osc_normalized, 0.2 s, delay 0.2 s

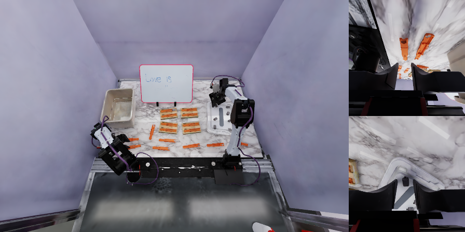R 460 -298 39, 32 15 -93, 43 -90 0, 49. L 123 354 64, 2 -18 -98, 98 17 -1, 41. Camera -169 40 957, 49 0 -87, -1 -100 0

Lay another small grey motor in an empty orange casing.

[-0.003, -0.002, 0.001, -0.004, 0.001, 0.069, -0.12, 0.000, 0.000, 0.000, 0.000, 0.000, 0.000, 0.04]
